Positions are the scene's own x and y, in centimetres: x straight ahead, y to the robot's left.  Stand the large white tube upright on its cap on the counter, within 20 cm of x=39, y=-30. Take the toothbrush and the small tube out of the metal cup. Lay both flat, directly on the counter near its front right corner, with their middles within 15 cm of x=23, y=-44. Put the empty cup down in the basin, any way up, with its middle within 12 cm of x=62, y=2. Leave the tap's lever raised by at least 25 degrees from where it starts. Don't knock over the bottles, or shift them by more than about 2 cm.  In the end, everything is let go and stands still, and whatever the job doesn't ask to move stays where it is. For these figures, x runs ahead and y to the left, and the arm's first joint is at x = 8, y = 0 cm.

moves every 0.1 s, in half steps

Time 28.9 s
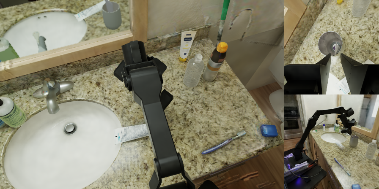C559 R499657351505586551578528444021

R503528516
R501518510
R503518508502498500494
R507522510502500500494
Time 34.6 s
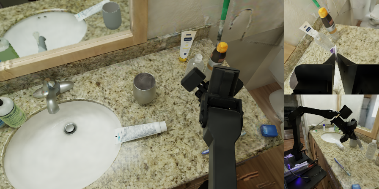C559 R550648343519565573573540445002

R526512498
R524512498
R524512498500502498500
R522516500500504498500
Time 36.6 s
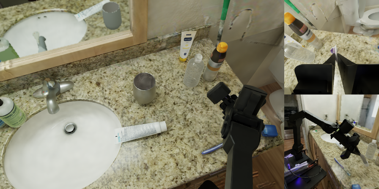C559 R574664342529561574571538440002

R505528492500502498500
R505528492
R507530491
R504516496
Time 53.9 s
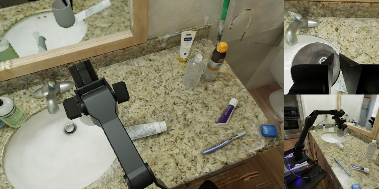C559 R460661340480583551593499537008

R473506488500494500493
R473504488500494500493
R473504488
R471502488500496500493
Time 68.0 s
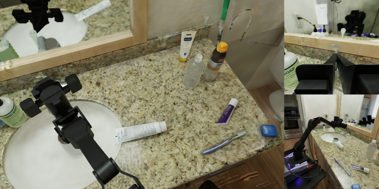C559 R414655355439517578579501562001

R525512482495498490507
R525512484495498490495
R523514482495496490507
R523514482495496490500
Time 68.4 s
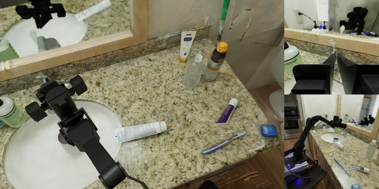C559 R420655351439523576577497563004

R519512487495498492500
R523512490495496488509
R528512494493494485509
R530512494493492483505
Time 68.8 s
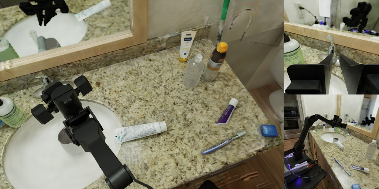C559 R425655349438530573575493566014

R530512496493494483500
R520512496495496486500
R520512496495494486507
R526510496493494483507
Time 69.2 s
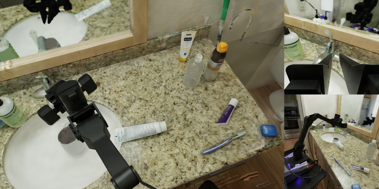C559 R429656348438538569571489570018

R530510496492492481500
R530512498492492481500
R530510498493494483506
R530510496493494483506
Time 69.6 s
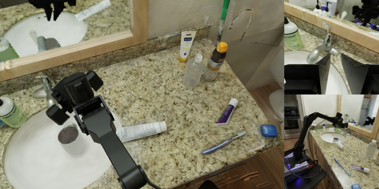C559 R435656348440547565566484573022

R532512496492492481505
R530510496492492481500
R528510494493492483507
R530512494493494483507
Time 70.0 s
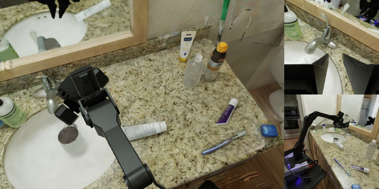C559 R441657347443557559559479578032

R530512494492492481500
R530512494492492481500
R530514494492494481506
R529516492492494481506
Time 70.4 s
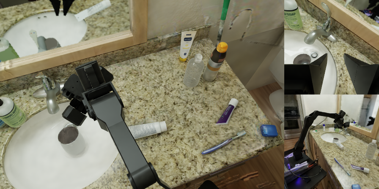C559 R447658345448566553552475582038

R529516492492494481500
R527514492493492483500
R529516492491492483505
R529516490490492481505
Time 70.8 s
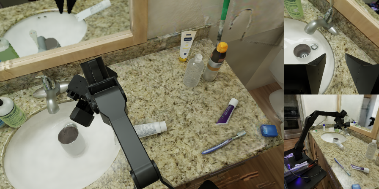C559 R453659344453574548545473585043

R529516490492494481500
R527516492492494481500
R527518490493494483506
R529518488493492483506
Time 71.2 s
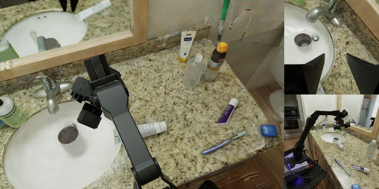C559 R458661342460581542537472589049

R529518490492492481500
R527514490492494481500
R527516488490494481500
R529518488490494481500
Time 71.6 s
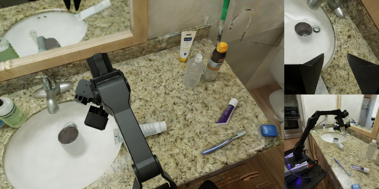C559 R463662340468587538530471591051

R529518488492492481500
R527518488493494483500
R527518488493494483509
R527518486491494483509
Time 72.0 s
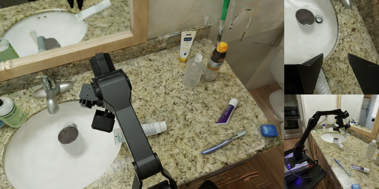C559 R469664337477592532521473594058

R529518486490494481505
R527516488492492481500
R527518488492492481500
R527518488492492481500
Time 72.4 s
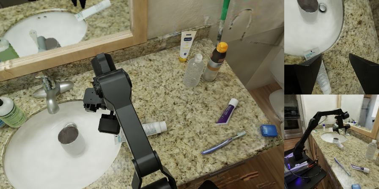C559 R474666335486595528513474596059

R527518486492494481500
R527516486493494483500
R527518486491494483508
R529520486490494481508
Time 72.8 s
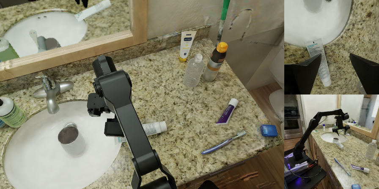C559 R479668333496597523505477597062

R529518486490494481500
R527518484492492481500
R527518484492492481500
R525518484493494483500
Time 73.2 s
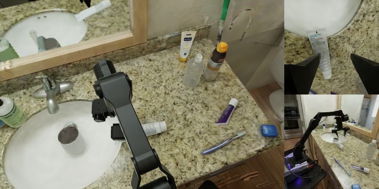C559 R485671330509598519497482598067

R523516486493494485500
R523516486493494485500
R519512489493494486500
R517512489493496488507
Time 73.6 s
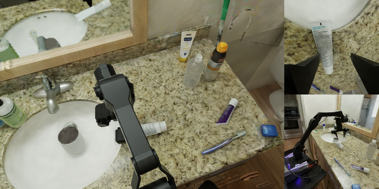C559 R489672328517597516491485599068

R515510491495496488507
R515512491495496488505
R513510491495496490500
R513510491495498492500
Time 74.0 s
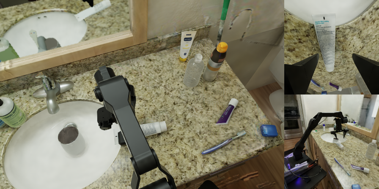C559 R491674327522596515488488598074

R511508491495498492500
R509508491495498492500
R510508493496498494500
R510508493496498494500
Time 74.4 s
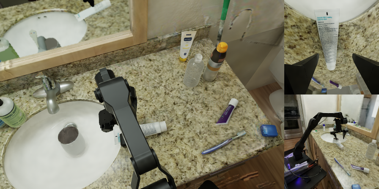C559 R493674326526596513486490599074

R508508493496498494500
R508506493498498494500
R510508493498498494500
R510508493496498494500
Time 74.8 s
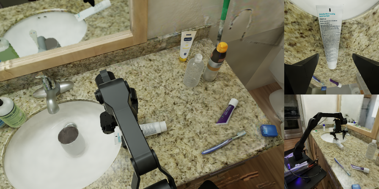C559 R495675325529595513484492598074

R510508493496498494500
R508506493496498494500
R508508493496498494500
R510508495498498494500
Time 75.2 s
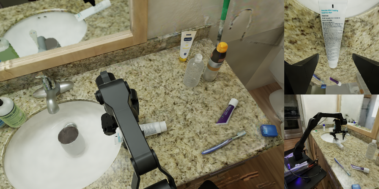C559 R496676324532594512482494598074

R508508495
R504504498
R502502498
R502504498
R502504498
R502504498
R500502498
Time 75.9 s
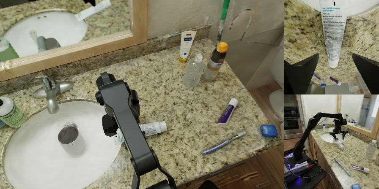C559 R497676324533594512482494598074

R502502498
hold
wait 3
R506512500
R508522501
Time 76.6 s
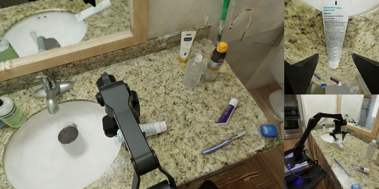C559 R497678323533594511482495598074

R512528503
R508516503
R508518501500502500495
R508522501500502500495
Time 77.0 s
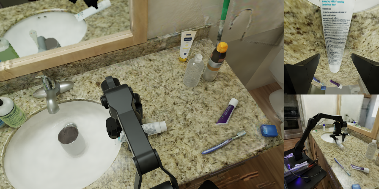C559 R499682324533594511482495598068

R510528503
R508522503
R508520503500498500492
R508520503500498500495
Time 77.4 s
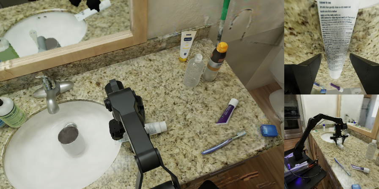C559 R501686324533594511482495598062

R506520502500500500496
R506518502
R504510502500500500495
R502502500500500500492
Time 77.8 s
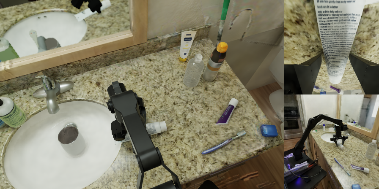C559 R502690325533594511482495598051

R500500500500500500492
R500500500500500500492
R500500500500500500492
R500502500500500500492
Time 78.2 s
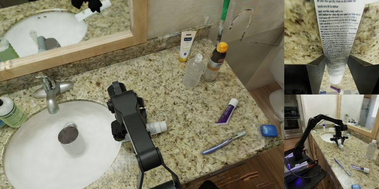C559 R502690325533594511482495598040

R500500500500500500492
R500500500500500500495
R500500500500500500492
R500500500500500500495
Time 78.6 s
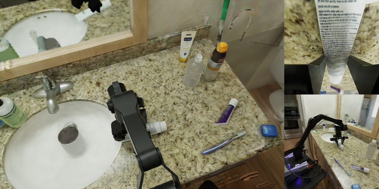C559 R502690325533594511482495598037

R500500500500500500495
R500482498500500500506
R500464500
R498456500
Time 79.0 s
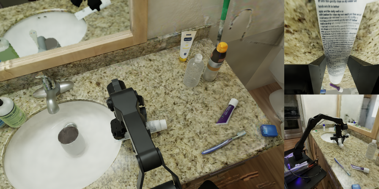C559 R502686325533594511482495598037

R502454498
R500472500
R500490500
hold
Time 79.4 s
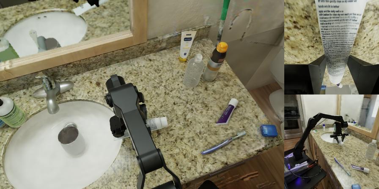C559 R502681324533594511482495598037

hold
hold
hold
R504494502504504506500
R506492504507508512500
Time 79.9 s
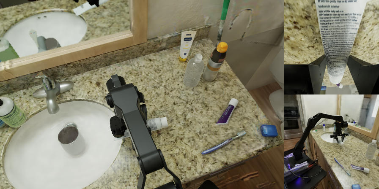C559 R502681325531594512483493598037

R510488505513514519500
R512482505518520525500
R513480507520522529500
R515480507520522529500
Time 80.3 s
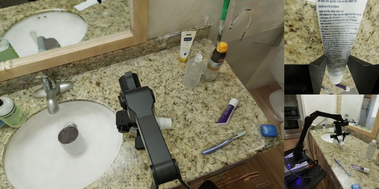C559 R505678326517596520499480598037

R514480505520520529500
R514482505520520529500
R514484505520520529500
R514482505520522529500
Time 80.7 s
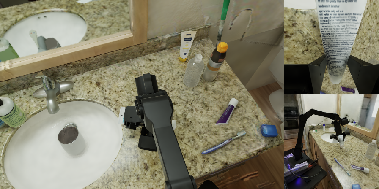C559 R507674327503595532519468593037

R514482505520522529500
R514482505518520529500
R514482505518520529500
R512482505520520529500
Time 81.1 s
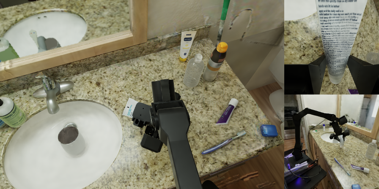C559 R510671328491589544539462584037

R514484503520522529500
R514484505520522529500
R514484505520520529500
R514484505520520529500
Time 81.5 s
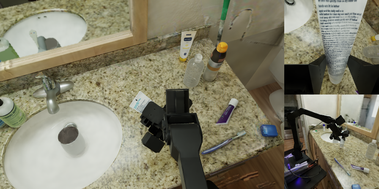C559 R513668329482579558559461571037

R514484505520520529500
R514484505520520529500
R514484505520520529500
R514484505520520529500
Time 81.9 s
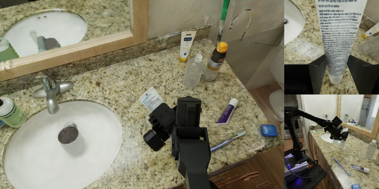C559 R516666330478568570574465557037

R518486505520522529500
R518490505520522529500
R516492505520520529500
R518492505520520529500
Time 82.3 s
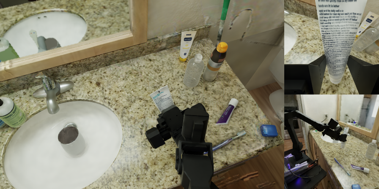C559 R520664331479551583589475538037

R518500505518520529500
R518504505520522529500
R518510503520520527500
R516510503518518525500
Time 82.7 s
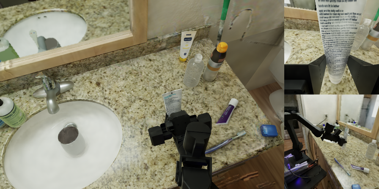C559 R523665332483537591596487523037

R512508503511514517500
R508510503509510513500
R508510503509508511500
R508514501507508512500
